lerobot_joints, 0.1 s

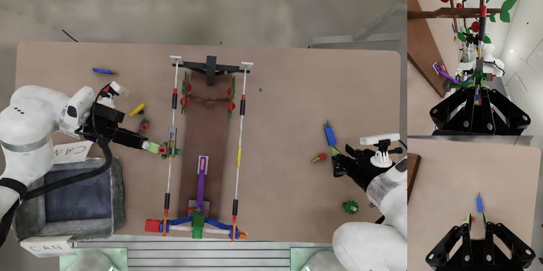R joints 6 -28 1 -169 23 169 -24, 426 -376 79, 46 12 -88, 20 -98 -3, 37. L joints 11 16 -13 -122 -75 79 51, 441 119 208, -35 -93 3, 0 4 100, 10. Camera 455 -8 852, 2 2 -100, -1 -100 -2
{"right_j1.pos": 6.4, "right_j2.pos": -27.7, "right_j3.pos": 0.5, "right_j4.pos": -169.4, "right_j5.pos": 23.0, "right_j6.pos": 169.0, "right_j7.pos": -23.7, "right_grip.pos": 42, "left_j1.pos": 10.6, "left_j2.pos": 15.7, "left_j3.pos": -12.6, "left_j4.pos": -122.0, "left_j5.pos": -74.8, "left_j6.pos": 78.6, "left_j7.pos": 51.5, "left_grip.pos": 11}

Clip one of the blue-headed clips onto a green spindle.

{"right_j1.pos": 10.0, "right_j2.pos": -25.3, "right_j3.pos": -3.3, "right_j4.pos": -169.9, "right_j5.pos": 24.1, "right_j6.pos": 173.6, "right_j7.pos": -28.1, "right_grip.pos": 42, "left_j1.pos": 10.6, "left_j2.pos": 15.7, "left_j3.pos": -12.6, "left_j4.pos": -122.0, "left_j5.pos": -74.8, "left_j6.pos": 78.6, "left_j7.pos": 51.5, "left_grip.pos": 0}
